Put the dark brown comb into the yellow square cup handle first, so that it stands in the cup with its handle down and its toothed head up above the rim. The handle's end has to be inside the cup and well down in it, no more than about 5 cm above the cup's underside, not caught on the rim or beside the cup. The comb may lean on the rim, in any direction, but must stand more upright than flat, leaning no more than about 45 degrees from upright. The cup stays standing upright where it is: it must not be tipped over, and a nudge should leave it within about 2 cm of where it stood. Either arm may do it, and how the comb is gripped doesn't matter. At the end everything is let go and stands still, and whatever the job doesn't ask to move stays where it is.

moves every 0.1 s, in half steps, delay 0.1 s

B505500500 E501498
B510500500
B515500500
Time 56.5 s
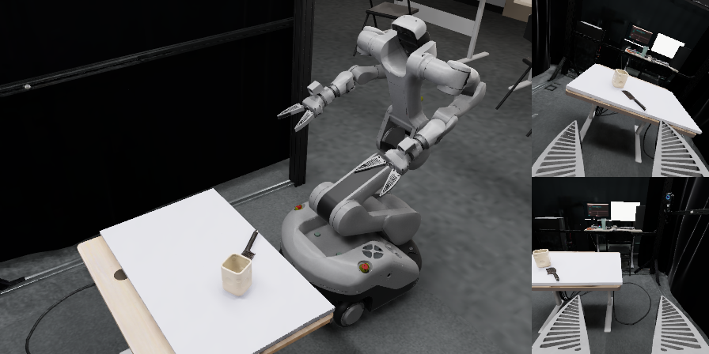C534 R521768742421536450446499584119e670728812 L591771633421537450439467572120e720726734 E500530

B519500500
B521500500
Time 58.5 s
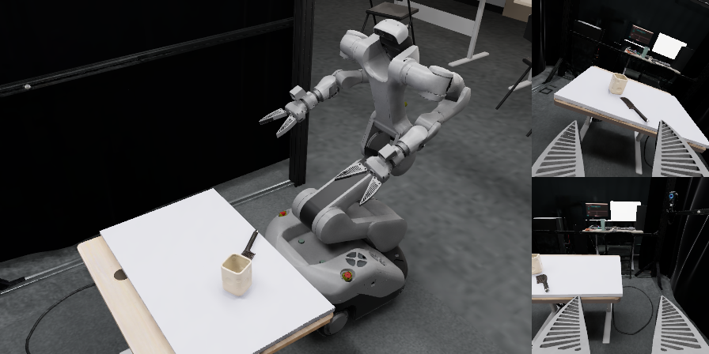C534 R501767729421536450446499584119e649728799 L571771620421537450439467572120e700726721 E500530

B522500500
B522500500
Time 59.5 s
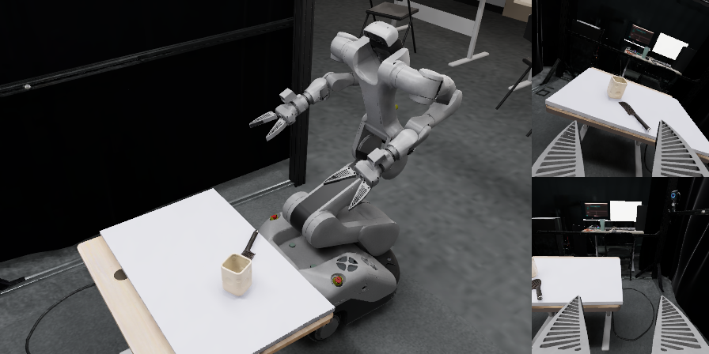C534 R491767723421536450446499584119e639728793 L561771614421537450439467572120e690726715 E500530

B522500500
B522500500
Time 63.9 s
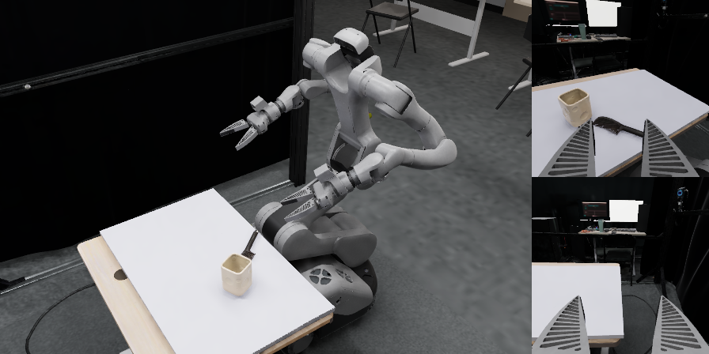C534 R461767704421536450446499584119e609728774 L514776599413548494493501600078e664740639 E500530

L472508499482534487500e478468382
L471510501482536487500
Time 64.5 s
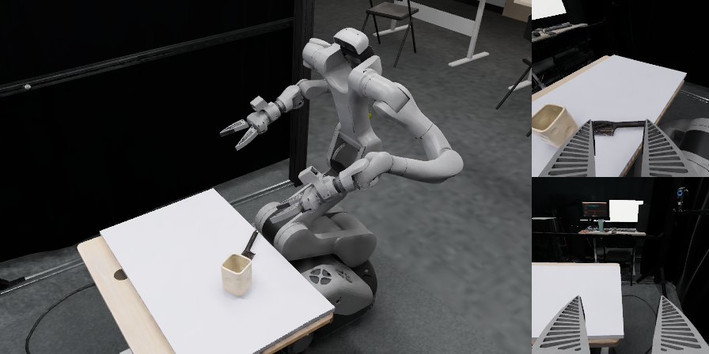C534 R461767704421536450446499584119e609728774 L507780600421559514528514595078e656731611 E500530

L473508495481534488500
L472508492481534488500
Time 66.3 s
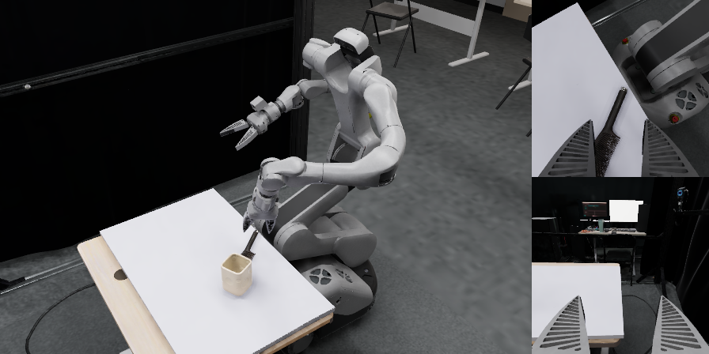C534 R461767704421536450446499584119e609728774 L491800603486594531599512507078e586702575 E500530

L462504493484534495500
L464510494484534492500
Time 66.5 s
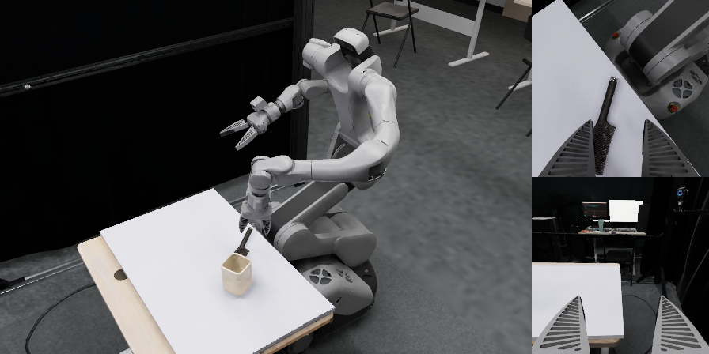C534 R461767704421536450446499584119e609728774 L489802602493596528599509494078e577697576 E500530

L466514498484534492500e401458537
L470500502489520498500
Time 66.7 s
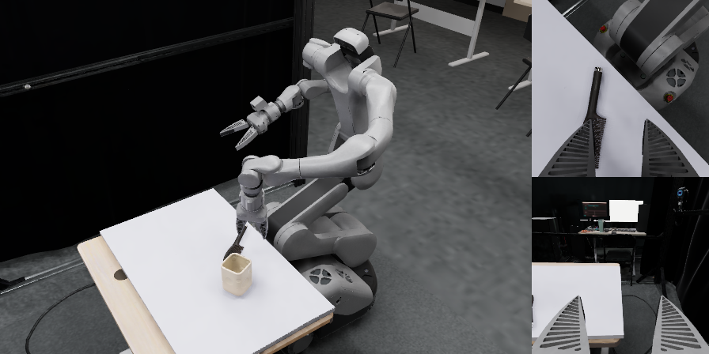C534 R461767704421536450446499584119e609728774 L488805601500597523598504482078e568694579 E500530

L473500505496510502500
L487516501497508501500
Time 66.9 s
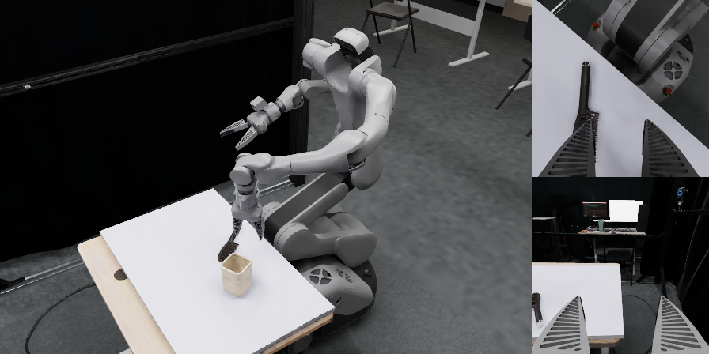C534 R461767704421536450446499584119e609728774 L485805601502598520597503476078e562692582 E500530

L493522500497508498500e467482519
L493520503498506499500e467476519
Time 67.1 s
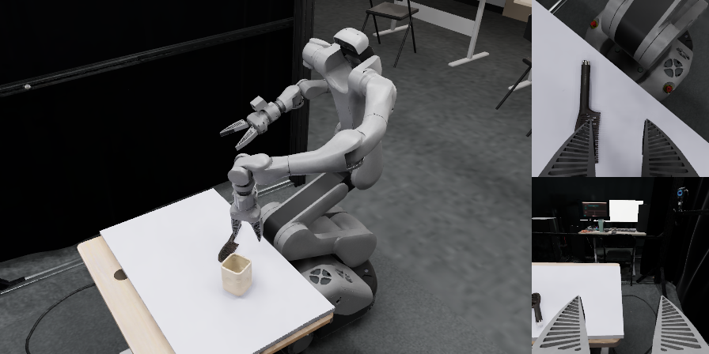C534 R461767704421536450446499584119e609728774 L486810602505598519596500473078e559691583 E500530

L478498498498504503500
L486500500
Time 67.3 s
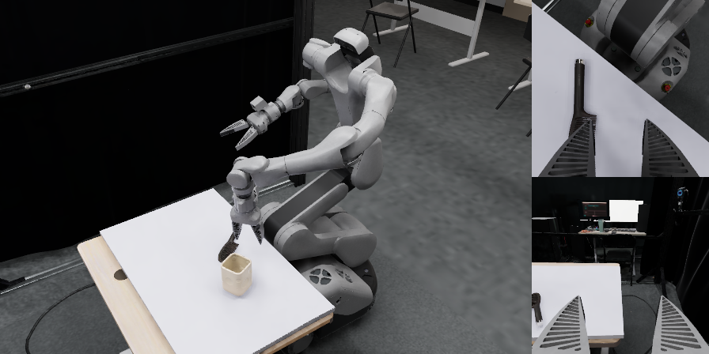C534 R461767704421536450446499584119e609728774 L485810601505598518596501472078e557690584 E500530

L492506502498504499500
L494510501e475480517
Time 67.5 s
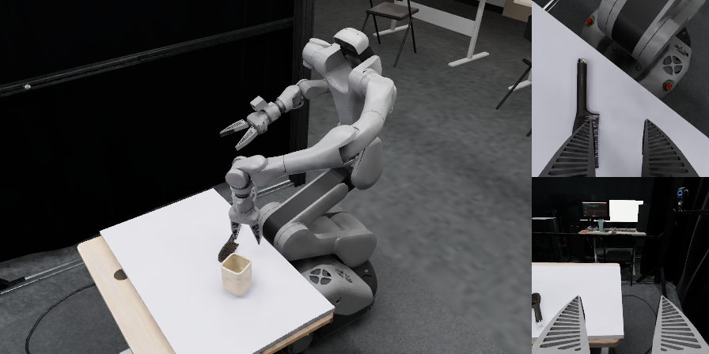C534 R461767704421536450446499584119e609728774 L484810601504598518596501471078e556689585 E500530

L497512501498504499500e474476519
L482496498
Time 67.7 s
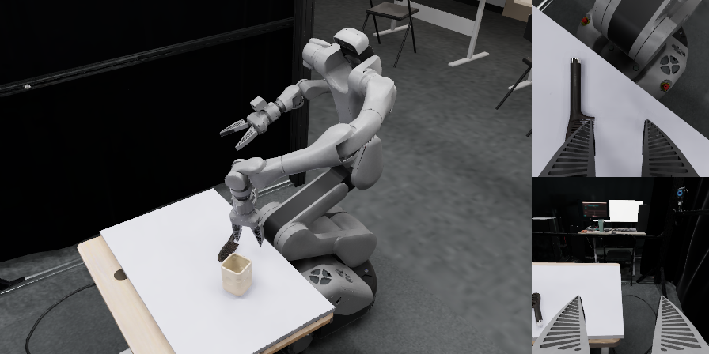C534 R461767704421536450446499584119e609728774 L485813601507598517595499469078e553688587 E500530

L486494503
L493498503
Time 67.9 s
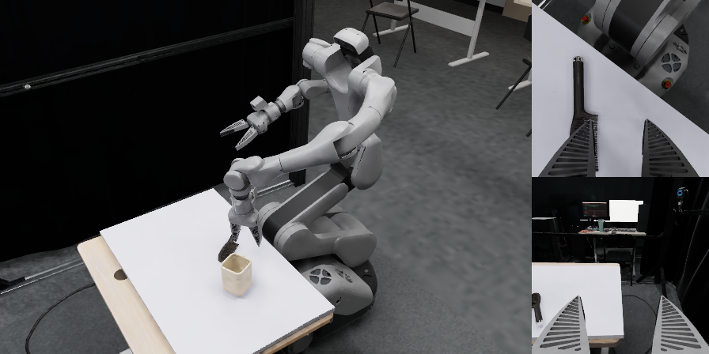C534 R461767704421536450446499584119e609728774 L484812601506598516595500469078e552687588 E500530

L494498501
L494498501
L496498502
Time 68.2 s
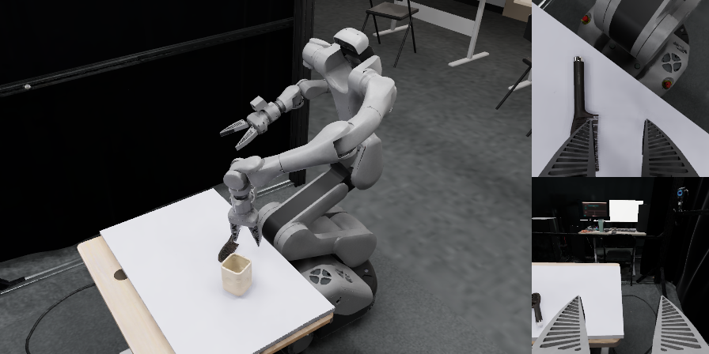C534 R461767704421536450446499584119e609728774 L484812601506598516595500469078e552687588 E500530

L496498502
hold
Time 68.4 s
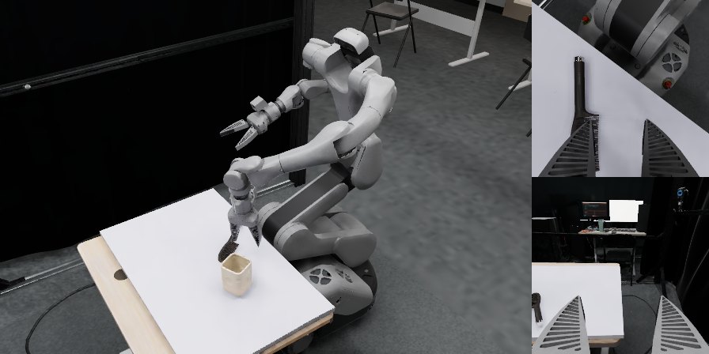C534 R461767704421536450446499584119e609728774 L483812601506598517595500469078e552687588 E500530

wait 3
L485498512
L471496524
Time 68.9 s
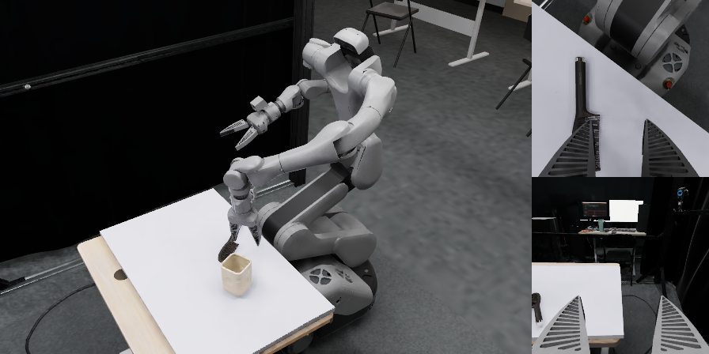C534 R461767704421536450446499584119e609728774 L483812602505598517595500469078e552687588 E500530

L459496535
L459496535e454492542
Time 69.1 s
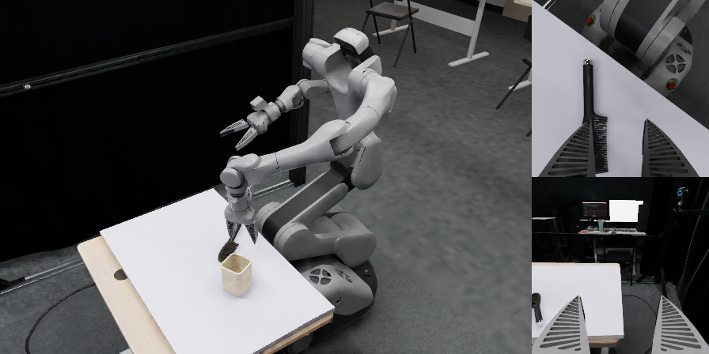C534 R461767704421536450446499584119e609728774 L479811604505598517595501469078e549687591 E500530

L464498531e456488543
L468492517
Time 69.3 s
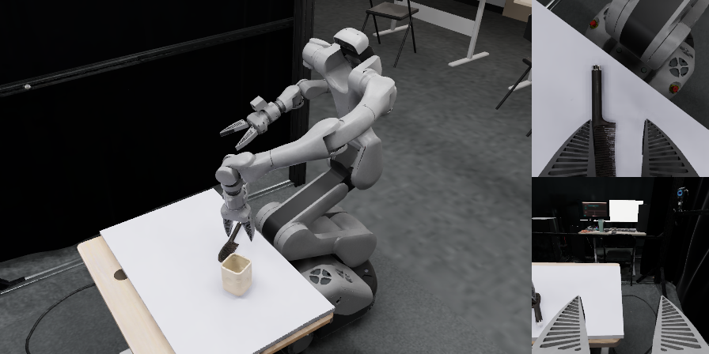C534 R461767704421536450446499584119e609728774 L475811608506598517595500469078e544687595 E500530

L476500516
L482510514
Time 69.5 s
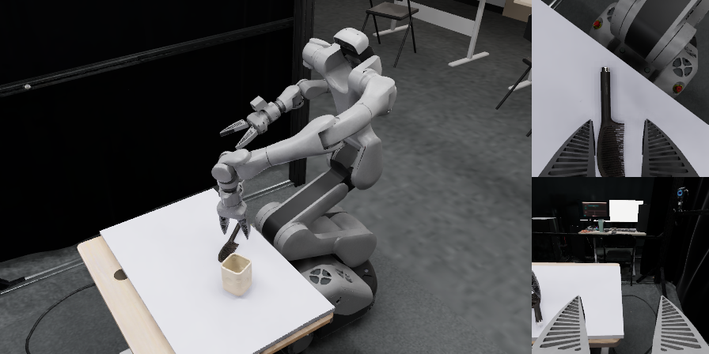C534 R461767704421536450446499584119e609728774 L472811609505599516595500469078e542687598 E500530

L485512516
L490510515e480496525
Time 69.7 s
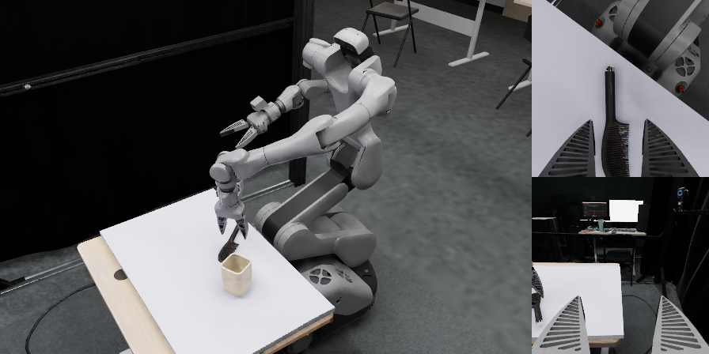C534 R461767704421536450446499584119e609728774 L470812611505599516595500469078e540687600 E500530

L493510512e482492524
L484500507
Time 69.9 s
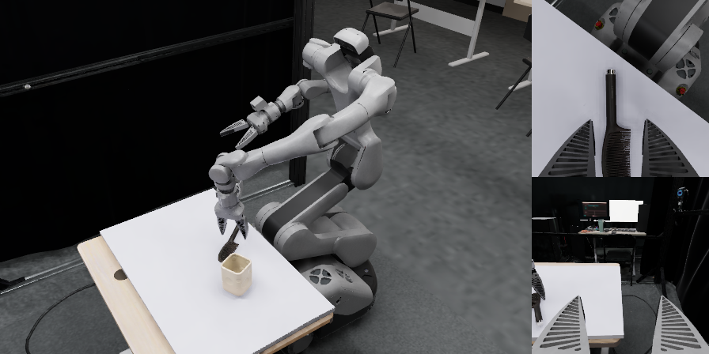C534 R461767704421536450446499584119e609728774 L471814612506598517595500469078e539688602 E500530

L489502507
L494506506500498500500
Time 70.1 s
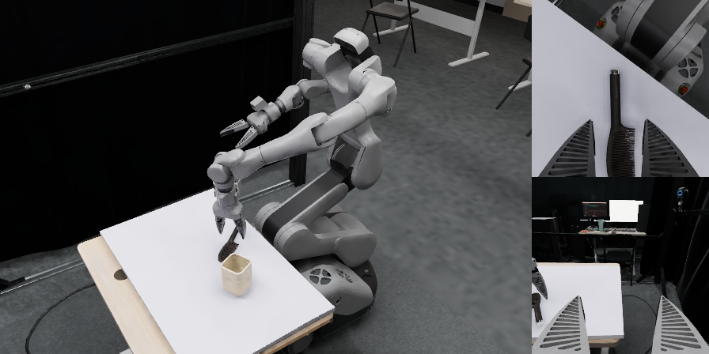C534 R461767704421536450446499584119e609728774 L469813613505599516595500469078e537687604 E500530

L495508508
L494506506e488496519
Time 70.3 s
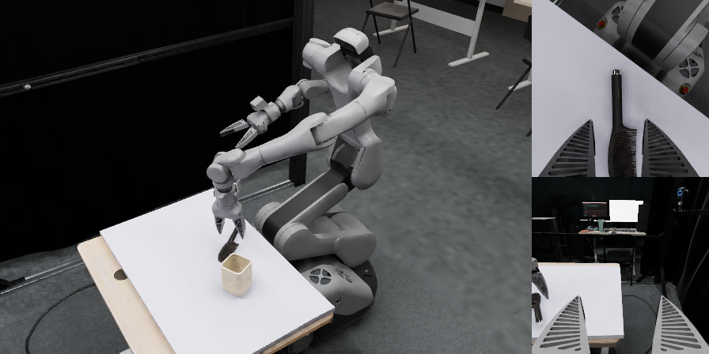C534 R461767704421536450446499584119e609728774 L469814613505598517595500469078e536688605 E500530

L495504504e490494515
L493496500
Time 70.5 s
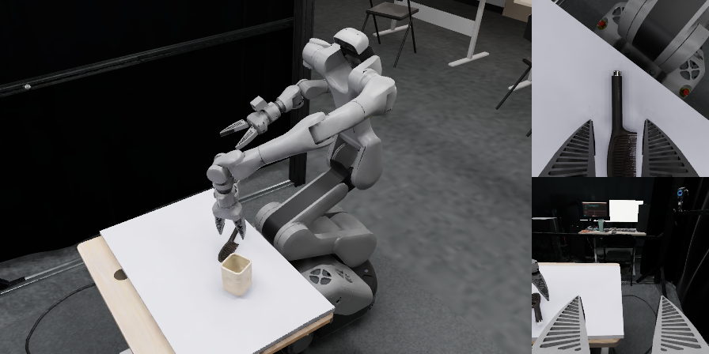C534 R461767704421536450446499584119e609728774 L469815613506598517595500470078e536688606 E500530

L496498502
hold
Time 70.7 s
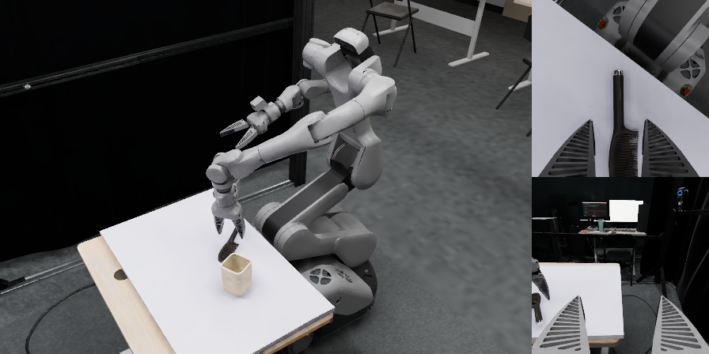C534 R461767704421536450446499584119e609728774 L468815614505598517595500470078e535688606 E500530

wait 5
L499508497
L499514497
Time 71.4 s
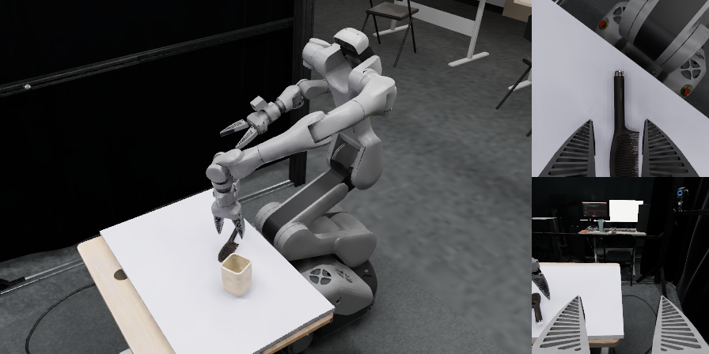C534 R461767704421536450446499584119e609728774 L468815613505598517595500470078e535688607 E500530

L501518503
L501516503
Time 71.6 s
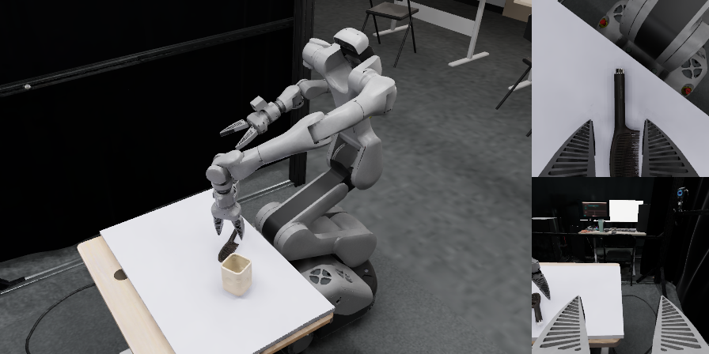C534 R461767704421536450446499584119e609728774 L468816613505598517595500470078e535689607 E500530

L501510503
L502510504e494498510
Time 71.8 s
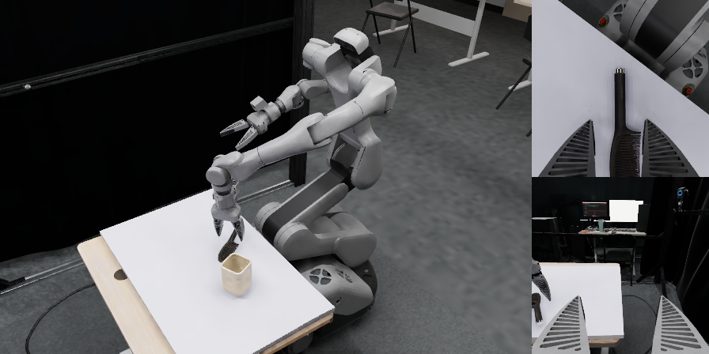C534 R461767704421536450446499584119e609728774 L468817613505598517595500470078e535690608 E500530

L502512501e493498512
L497508501
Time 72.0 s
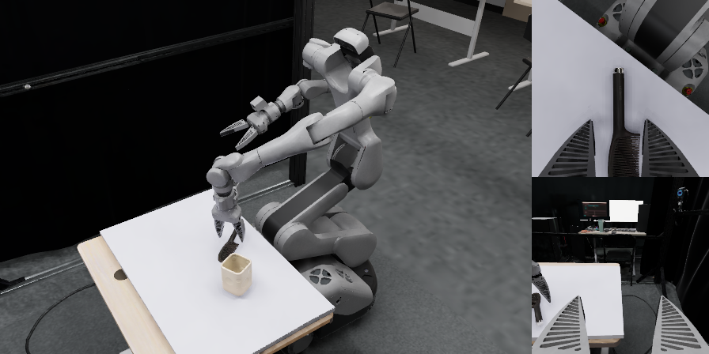C534 R461767704421536450446499584119e609728774 L468818613505598517595500470078e534690609 E500530

L498508503
L504508505
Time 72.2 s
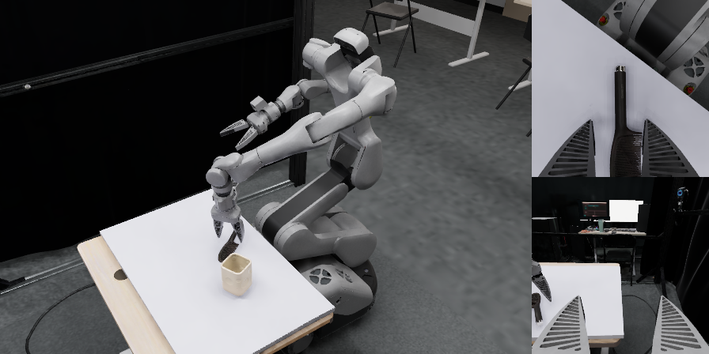C534 R461767704421536450446499584119e609728774 L467819613505599516595500470078e534690609 E500530

L505504503
L503504502
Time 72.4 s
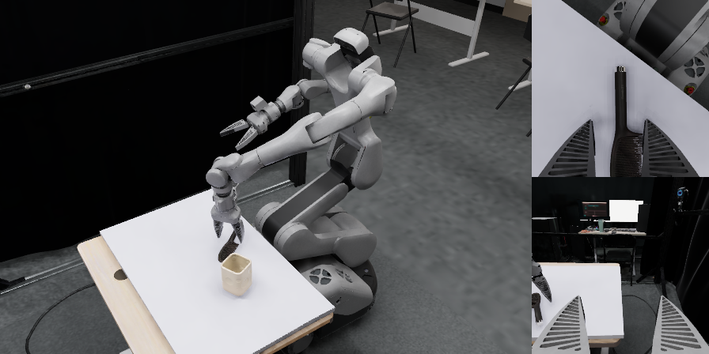C534 R461767704421536450446499584119e609728774 L468819614505598517595500470078e533691610 E500530

hold
L503502499500500500460
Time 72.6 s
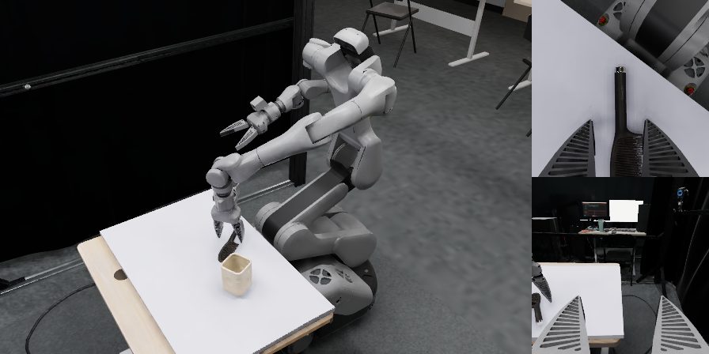C534 R461767704421536450446499584119e609728774 L467819613505599516595501470078e533691610 E500530

L503502502500500500460
L500500500500500500460
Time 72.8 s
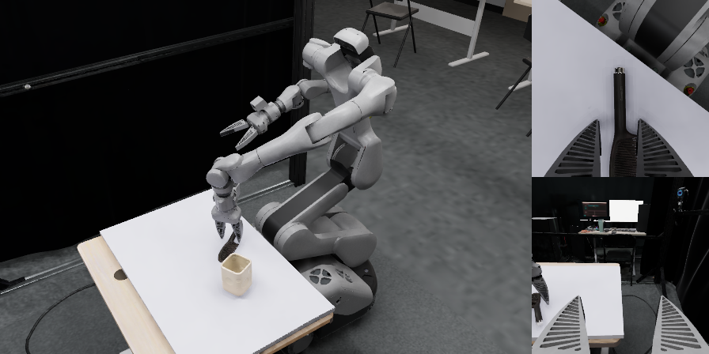C534 R461767704421536450446499584119e609728774 L468819614505598517595500469033e534691609 E500530

L499500497500498500474
L502500501500500500483
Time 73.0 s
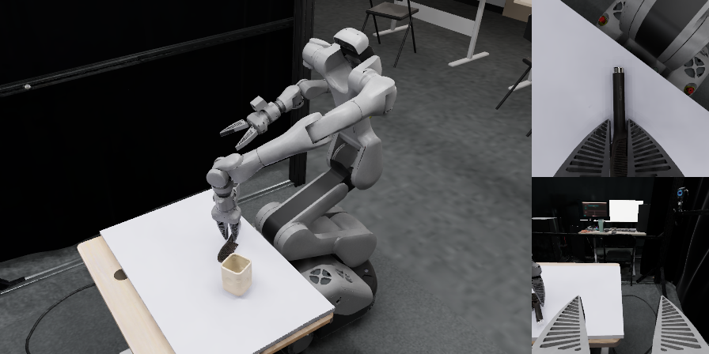C534 R461767704421536450446499584119e609728774 L468819614505599517595501470022e534691609 E500530

L502500501498500499490
L499500497498500499490
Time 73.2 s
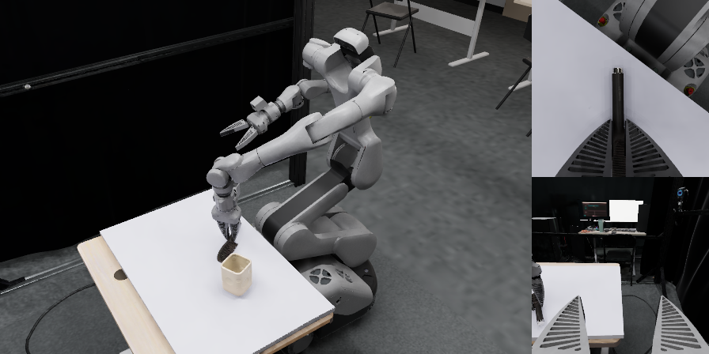C534 R461767704421536450446499584119e609728774 L468819614505598517595500470018e534690609 E500530

L499500497500500500490
hold
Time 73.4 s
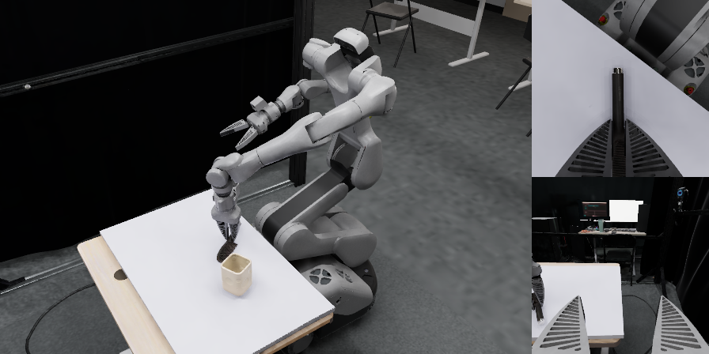C534 R461767704421536450446499584119e609728774 L468819613505599516595500470018e533690609 E500530

hold
hold
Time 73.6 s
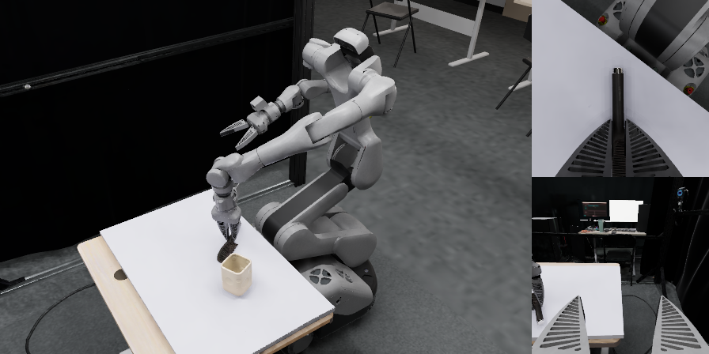C534 R461767704421536450446499584119e609728774 L468819614505599516595500470018e534690609 E500530

hold
L500474500
L499448497499500502490
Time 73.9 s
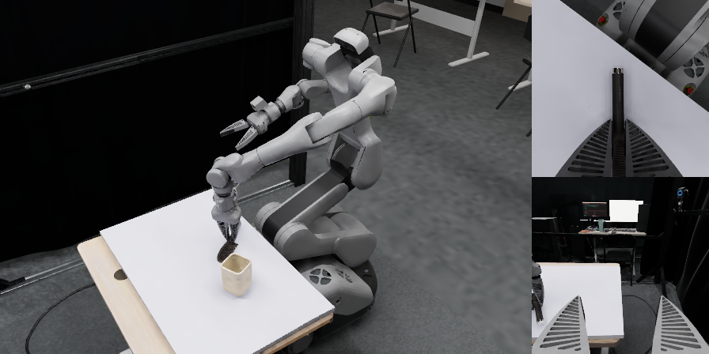C534 R461767704421536450446499584119e609728774 L468819614505598517595500470018e534689609 E500530

L499414476485504509490
L500392460473508516490
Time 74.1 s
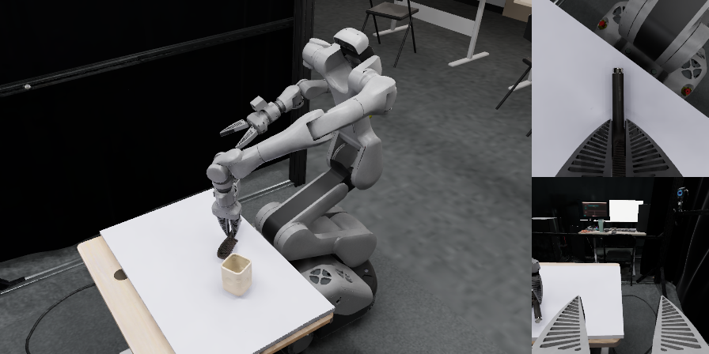C534 R461767704421536450446499584119e609728774 L469813614504599515595501468018e536683606 E500530

L492386445469512523490
L492392438466512524490
